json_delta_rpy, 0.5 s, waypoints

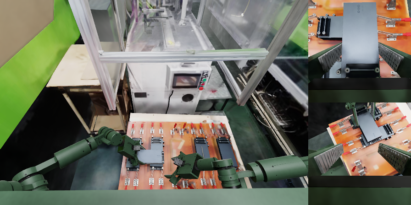R 360 -79 185, 23 45 -87, 90 -44 0, 84. L 463 65 72, -1 -50 -87, -100 2 0, 81. Base. Camera 113 4 984, 66 -1 -75, -1 -100 0

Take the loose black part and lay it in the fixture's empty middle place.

{"right": {"position": {"x": 0.0, "y": -0.1, "z": 0.0}, "grip": 1.00}, "left": {"position": {"x": -71.8, "y": -84.8, "z": 80.1}, "rotation": {"roll": -1.0, "pitch": 0.0, "yaw": -25.4}, "grip": 0.48}, "base": {"forward": 0.0, "left": 0.1, "turn_left": -0.1}}
